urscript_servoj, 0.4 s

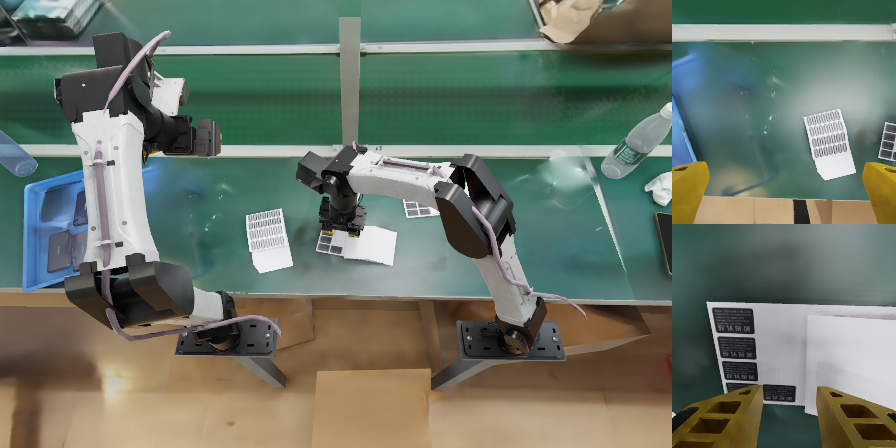R joints 56 126 100 -62 0 66, 240 56 46, 1 2 -100, -18 -98 -3, 30. L joints 13 77 97 -84 6 11, 275 344 309, 45 0 -89, 1 -100 0, 94. Camera -187 46 847, 49 3 -87, 2 -100 -2
servoj([0.9699, 2.1979, 1.7450, -1.0905, 0.0059, 1.1542]) # right
rq_move(173) # right
servoj([0.2188, 1.3505, 1.6927, -1.4628, 0.0970, 0.1872]) # left
rq_move(0) # left

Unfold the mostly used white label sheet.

servoj([0.9719, 2.2236, 1.6735, -1.0460, 0.0034, 1.1243]) # right
rq_move(174) # right
